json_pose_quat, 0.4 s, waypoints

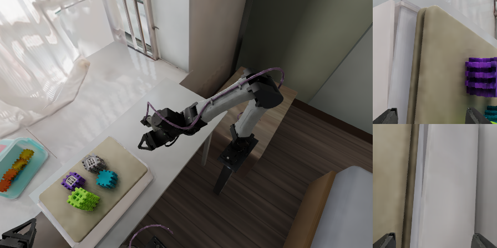R 273 1 159, 54 57 -62, 9 -77 -63, 45. L 311 426 189, 55 -65 -52, 9 -58 81, 40. Camera -88 171 861, 36 -42 -83, -76 -65 0
{"right": {"position": [0.273, 0.001, 0.159], "rotation": [0.336, -0.897, 0.055, -0.281], "gripper": 0.045}, "left": {"position": [0.311, 0.426, 0.189], "rotation": [0.426, 0.856, 0.169, 0.238], "gripper": 0.040}}

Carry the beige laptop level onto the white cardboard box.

{"right": {"position": [0.283, 0.023, 0.195], "rotation": [0.430, -0.853, 0.121, -0.271], "gripper": 0.044}, "left": {"rotation": [0.426, 0.857, 0.168, 0.238]}}
